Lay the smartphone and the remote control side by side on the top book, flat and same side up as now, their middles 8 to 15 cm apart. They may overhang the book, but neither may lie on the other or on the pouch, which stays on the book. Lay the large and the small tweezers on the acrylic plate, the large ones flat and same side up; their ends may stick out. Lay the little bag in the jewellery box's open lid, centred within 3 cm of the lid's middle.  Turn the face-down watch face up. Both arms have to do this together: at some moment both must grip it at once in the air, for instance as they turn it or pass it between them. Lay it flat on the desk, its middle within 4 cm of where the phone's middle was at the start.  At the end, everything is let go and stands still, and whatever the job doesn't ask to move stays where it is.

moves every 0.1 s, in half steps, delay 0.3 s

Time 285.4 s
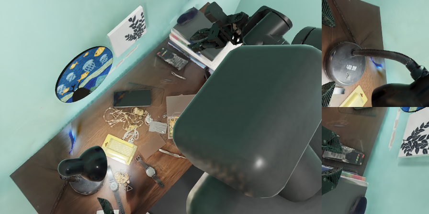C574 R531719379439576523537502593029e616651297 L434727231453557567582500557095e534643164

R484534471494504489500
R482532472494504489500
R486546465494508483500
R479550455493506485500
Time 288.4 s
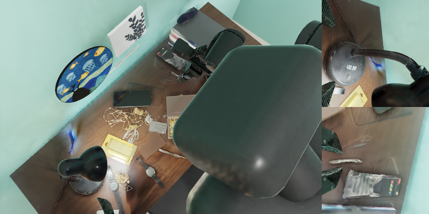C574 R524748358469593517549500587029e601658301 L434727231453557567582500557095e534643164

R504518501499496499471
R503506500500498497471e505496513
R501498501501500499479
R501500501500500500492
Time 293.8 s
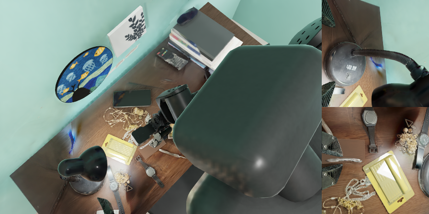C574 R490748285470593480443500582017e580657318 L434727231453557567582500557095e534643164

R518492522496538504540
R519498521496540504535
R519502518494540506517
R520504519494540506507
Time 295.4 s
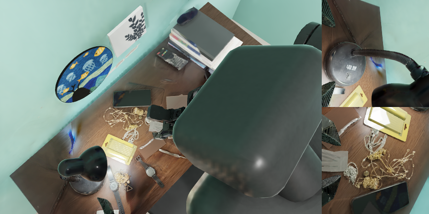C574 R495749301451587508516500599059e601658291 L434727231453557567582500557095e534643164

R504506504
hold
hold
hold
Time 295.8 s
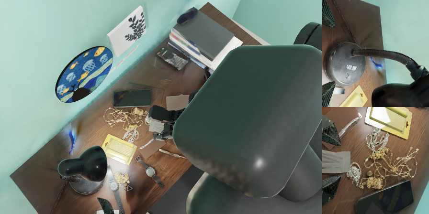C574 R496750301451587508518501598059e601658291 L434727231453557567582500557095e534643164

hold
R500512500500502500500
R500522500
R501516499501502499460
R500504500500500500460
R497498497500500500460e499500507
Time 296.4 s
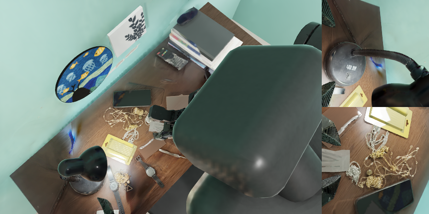C574 R496752301451587509519501598059e601658292 L434727231453557567582500557095e534643164

R500500500500500500460
R500500500500500500460
R500500500500500500460
R503488503
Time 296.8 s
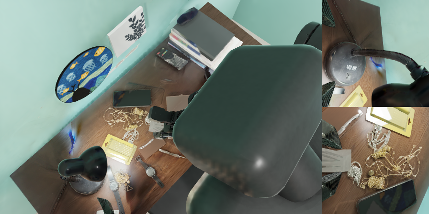C574 R496753301451587509519500598046e601658292 L434727231453557567582500557095e534643164

R506476503
R513448512500498500490
R522428518500496500490
R533420532500494500490e545480537
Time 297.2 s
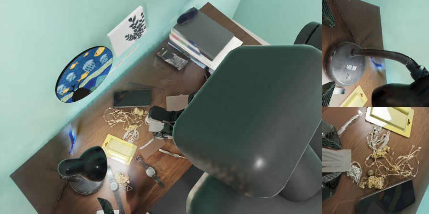C574 R496749301451587509519500598046e603657294 L434727231453557567582500557095e534643164

R543424536500494500490e551476543
R552458550503494500490
R558492550501494501490
R553508540
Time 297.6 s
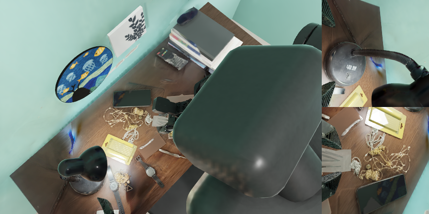C574 R502736306451587507515501599046e609654298 L434727231453557567582500557095e534643164

R549522536500496497490
R546532533
R553540540503496497490
R542530526
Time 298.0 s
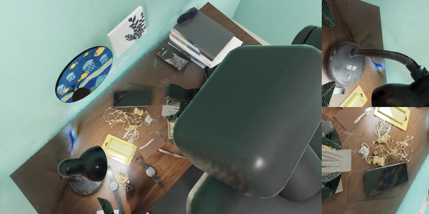C574 R511736315449586505512501599046e618648305 L434727231453557567582500557095e534643164

R532528519
R523528516
R524530515499498499490
R519524512
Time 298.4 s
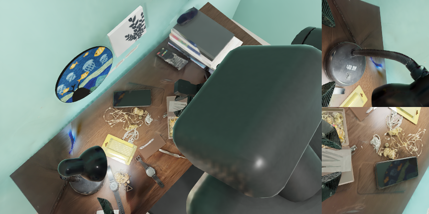C574 R518742321450586505510500599046e622645309 L434727231453557567582500557095e534643164

R516518512
R512512508
R507508504
R506510503
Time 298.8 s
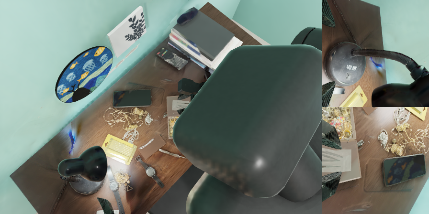C574 R521746323450587504509501600046e623644310 L434727231453557567582500557095e534643164

R506512503
R504512501
R501512501500498500490
R499508501
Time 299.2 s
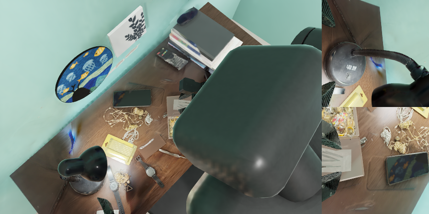C574 R522748324450587504509501600046e623644310 L434727231453557567582500557095e534643164

hold
hold
hold
hold
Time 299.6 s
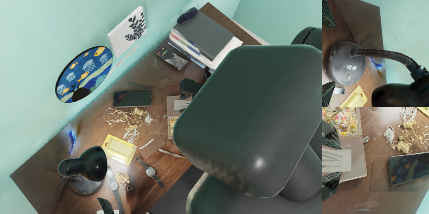C574 R522750324450587503508501600046e622644310 L434727231453557567582500557095e534643164

R500500500500500500514 L513502507497498497460
R500500500500500500511 L526504514496494493460
R500498500500500500510 L547506529493490487460e514478483
L560510535490488485460e514474477
L562506537493494485472
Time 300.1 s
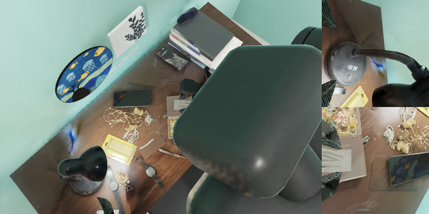C574 R522750324450587503508501600054e622644310 L436728232452560564579499561069e535642163

R500494500 L560506535493490485482
R499492501 L562508537490486485491e511490497
R497490503 L569506544491488483500e503494494
R500494500 L547504531494496489500
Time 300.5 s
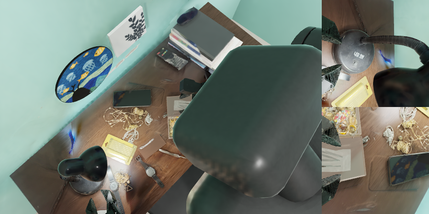C574 R522749324450587503508501600056e622644311 L446730237453569556574496567035e538639162

R489492503500498497534 L545504531495492487500
R482490505501498496534 L555508533491488483500e502508510
R466482506501498499527 L565504545491486483500e499512513
R476488502500498500512 L540500533494494492500
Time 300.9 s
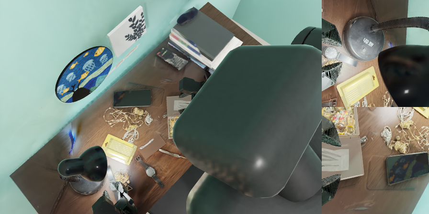C574 R522748325452588503508501600070e621645311 L458733243457578546567493574033e540639164

R468490505500496500500 L545502537497494489500
R461496507498496496500 L553508534491488486500
R447492513500496497500 L563506547491486483500e508520538
R459492511 L540500533496490490500e486516512
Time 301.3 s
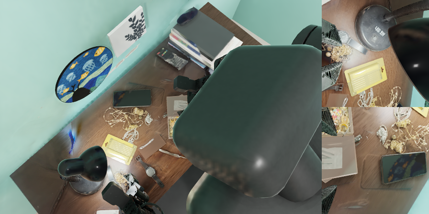C574 R517746325454589502506500600090e617647314 L469735248462585537560493579033e541642168

R461498509500498497500 L539502532496494490500
R458506509498496493500 L554510530490490485500
R440500514500494497500 L566510547491486480500e479528527
R456498514 L539506532494492489500e475520509
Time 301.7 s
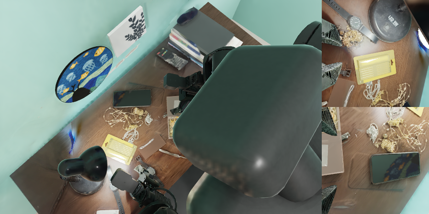C574 R509746327457590501503501600090e609650317 L479736254467590528552493585033e541645174

R461500509500498497500 L537508527494494492500
R456506508500496494500 L553510531491488486500
R441500513501494496500 L569510544490486482500e474526528
R458498509 L538506530494494489500e471522513
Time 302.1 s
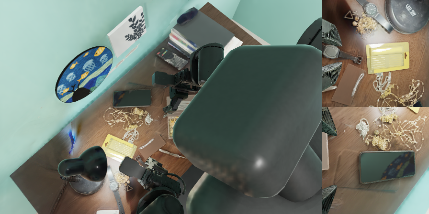C574 R501747329460591500501501600090e599653320 L489738260474595520544493589033e539649178

R461504509500498497500 L539510529496494490500
R462514508500496494500 L550514529490488488500
R455510510 L563514538491488483500e470524532
R463506507500498497500 L538510530494494489500e469520521
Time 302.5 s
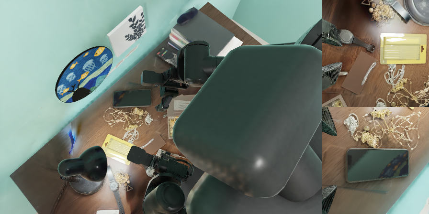C574 R494748331462593499499500600090e590655322 L497739265481597513537495593033e535653183

R475508503 L526514519494496492500
R477510503499498499500 L526516516496494493500
R483512503499496499500 L526514516496494493500e479512516
R486508503 L522512515496496493500e475512512
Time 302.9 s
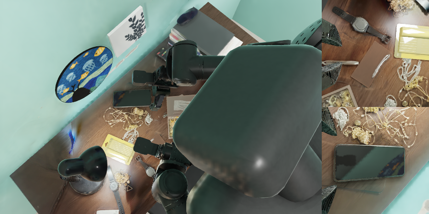C574 R488750333465593499497500600090e582655323 L507742270490599506530497595033e532656187

R487506502 L513510512
R490506499 L512508508497498497500
R493504499 L510506504e473508499
R494504497501500499500 L506506506e462512497
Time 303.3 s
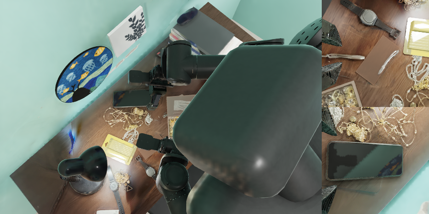C574 R485752334465594498495501600090e578655324 L511744273494600503527498596033e528658190

R494504497 L501510501497500500500
R494506497 L507510504
R494506500 L507510507e470508502
R496504499 L504506504e470508499
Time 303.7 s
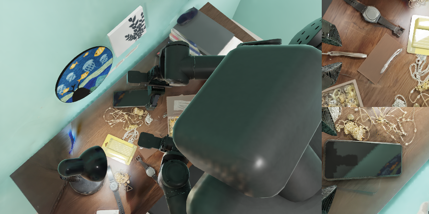C574 R484753334466594498495500600090e576655324 L513746273495600502525500597033e524659191

R497500497 L497504500
hold
hold
hold
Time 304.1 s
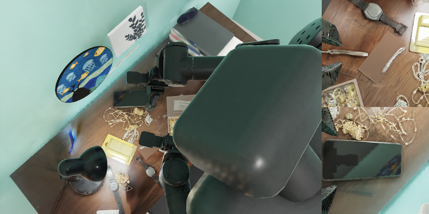C574 R484754334466594498495500600090e576655323 L514747274496600501525500597033e521660191

hold
R498504496 L500510500
R498508496 L501520499500500497500
R500510497 L501526499e470506502
R501510499 L499526499e465508502
R500506500499500499460 L496516499499502501468
R500502500499500499460 L500506500499502501468
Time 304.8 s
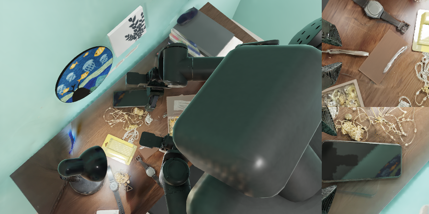C574 R484755333466594498495500600090e575655323 L514750274497600501524499597032e520660191

R499500501500500500460 L500500500500500500476
R501496499500500500460 L501500499500500500484
R503498500500502500460 L501500499500500500484
R500498500500502500460 L501500499500500500484
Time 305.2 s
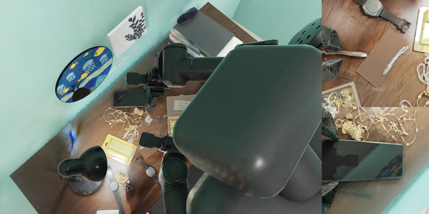C574 R484756333466594498495501600079e575655323 L514753274496600501525500597016e516661192

R507500510 L501492499500496500490
R512500517 L500484500
R522498535 L493474504500486500490
R529498545 L485466507501476499490e494500494
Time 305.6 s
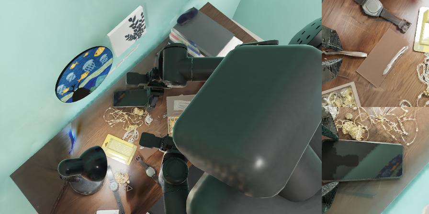C574 R484755333467594498496501600079e576655324 L514752274496600501524500597016e517661191

R526500542 L475470512501466499490e492502500
R521500533 L461480515501464501490
R510500515500500500514 L458484521501462501490
R506500508500500500511 L452486518500460500490
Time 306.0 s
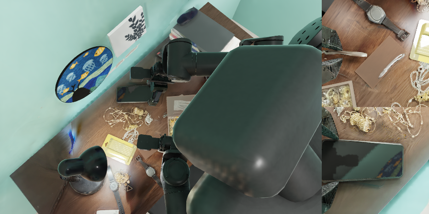C574 R489755341466594498496501600079e579654326 L510747275497600500505500600016e518661192

R501500501500500500510 L452490518500460500490e486506523
R501500501500500500505 L451494517500460500490e475508523
R486498500 L458502518500462500490
R472498501 L469512515500460500490
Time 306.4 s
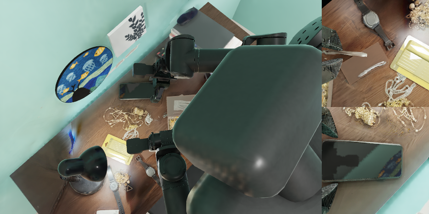C574 R490755342466594498496501600089e579653328 L500744278497600499476500597016e519661196

R458498498 L483522506500470500490
R458498498 L496522502500482500490e479504510
R463498498 L499520499500486500490e466506504
R470498499 L494514503500492503490
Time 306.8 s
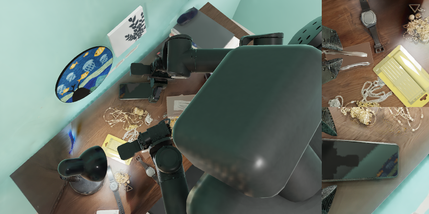C574 R486755342467594498496501600090e576653327 L495746280497600499455499589016e518662200

R479498499 L497510503
R482498499 L500508503500496500490
R486500500 L500506503e466504504
R486500500 L500504503e458504501
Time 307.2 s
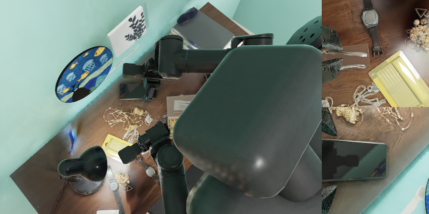C574 R479755342466594498496501600090e569653327 L495750280496600498448500586016e514663201

R484498499 L492504503499500501490
R484498499 L499504504
R487500499 L500506503
R492500500 Le476502502
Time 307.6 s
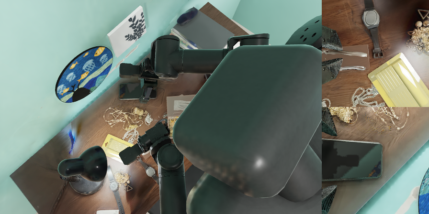C574 R477755342466594498496501600090e567653327 L495751280497600498447500585016e510663201

R496500499 Le476502499
L494498503
hold
hold
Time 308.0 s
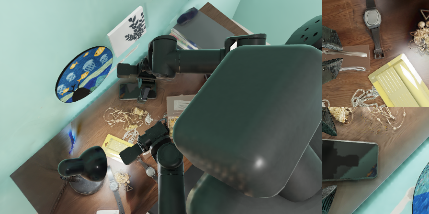C574 R475755342466594498496501600090e565653326 L495752280497600498446500584016e508663202

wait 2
R500502500
R501506499
R501504499500502500460
R501502499500502500460 Le486500498
R503502497500500500460 Le486500498
R503502497500500500460
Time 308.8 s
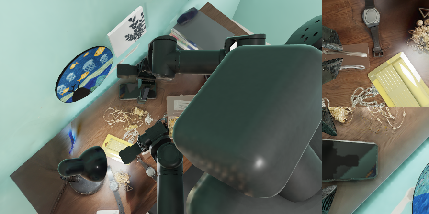C574 R475755342466594498496500600082e565653326 L495752280497600498446500584016e507663202

R503502497500500500460
R503502500500500500460
R504494501 L501500499500498500514
R506486503500502500490 L501500499500498500509
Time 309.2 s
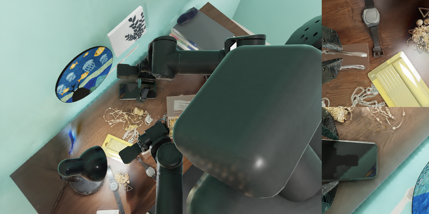C574 R475755341466594498496500600078e565653326 L495752280497600498447500584016e506663202

R510468510500506500490 L503498500500500500508
R513452515500510500490 Le470500499
R529448522501514501490 L499492499501502501500e462500497
R543450524500516503490 L492484500502508504500
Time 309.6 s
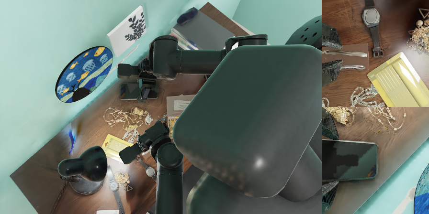C574 R477753341467594498498501600078e568653326 L495751280497600498446500584024e505663202

R536472518500510500490 L501488499
R540480519501510501490 L501488493500512503500
R550478520501514501490 L498484487502522504500e458494480
R551484521500512500490 L498486487500518503500e457494481
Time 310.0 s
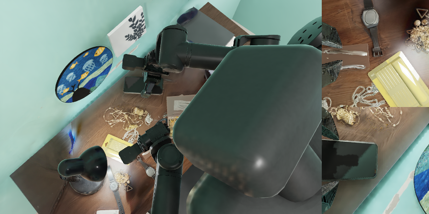C574 R484744345467594502507501600078e576654326 L495750280496600498448499586025e500663200

R551486519500510500490e547496500 L497490486500522506527
R559482523500514500490 L500490483502528507527
R554486524501512499490 L500494480500522506521
R553486520500512500490 L498496482500524506508
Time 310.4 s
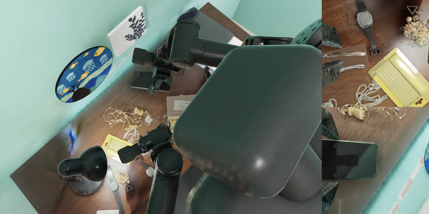C574 R493740348466594504515501599078e584654325 L494747278493600500462497592030e495662197

R561484520500514503490 L498498479500530506500
R556488523501512501490 L497498480500522506500
R556488520501512499490 L497500480500522506500
R559482523500514500490 L499500477500530506500
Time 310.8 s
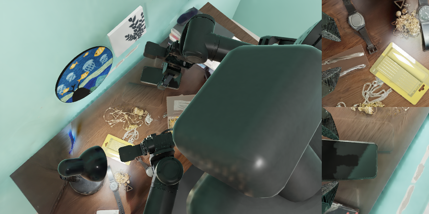C574 R504737353467594507524501597078e593653323 L494746274488599502481495598051e490661192

R550486523500512500490 L497502477500524506500
R549486530501512499490 L498500479500524506500
R550480537500514500490e534484502 L499500475500530506500
R542484537503512500490e530484506 L498500479500522506500
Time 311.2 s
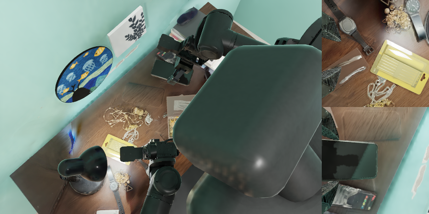C574 R515735357468594510532501595078e602652320 L493746271484599506499494600051e484658187

R539484546503512500490 L497500480500522506500
R537480549500514500490 L499500477500528506500
R534480549503512500490 L495502476499522504500
R532482547501512501490 L498502479499522504500
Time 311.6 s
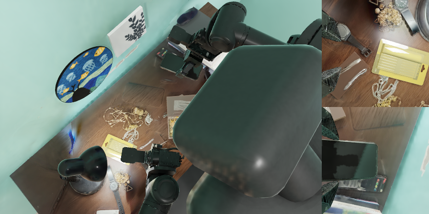C574 R524732363469594512540501592078e607650320 L493745268481598510518494598051e480655184

R537480551500514500490 L498500476500528506500
R534482552501512499490 L498502476500522506500
R529482550501512501490e512484520 L497502477500522506500
R532480556501514501490e515482522 L499502477500528506500
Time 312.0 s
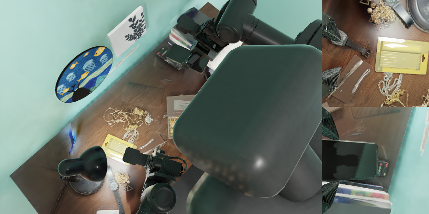C574 R532728374471594516549500587078e610648322 L492745263479597514539495592051e474652180

R537482554503512500490 L497502477499522504500
R529494542501512499490 L497506480499522504500
R526504536500512500490 L498508482500524506500
R522506535501512501490 L497508480500522506500e490486485
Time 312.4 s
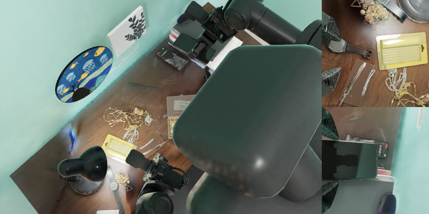C574 R538726383472594519557500582078e611646324 L492746260478596519555497584051e470649177

R512500525501508501490 L500506486500512503500
R510508515e509488511 L500508486499508501500
R507512513500504500490e510488512 L500510486499512501500
R514514514501506499490 L497512486499512501500
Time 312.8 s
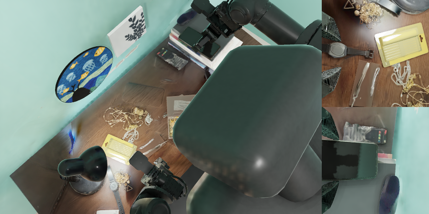C574 R542727387473594520562500579078e612645325 L492747258477595522565498576051e468647176

R509510508 L495510487499508501500
R504508507 L497508489500506503500
R504506507 L498506490
R503506506501502499490 L500510489499504499500
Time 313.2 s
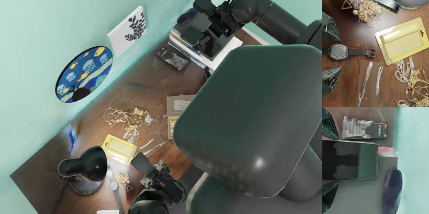C574 R544729389474594521564501577078e613644326 L492748257478594524572499570051e468646175

R503508506 L498512490499504499500
R499510504e504492510 L496512490499504501500
R497504506e506490511 L497508492
R502498507 L500504492
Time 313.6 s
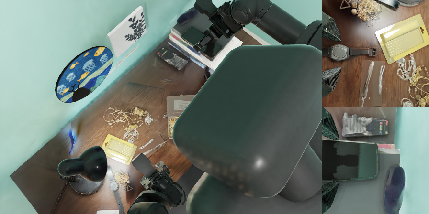C574 R545732389475594521565500576078e613644326 L492750256478594526575499566051e467646175

R502498504 L500502494
L500502494
R499498504 L500502494
R499496504 L500502494
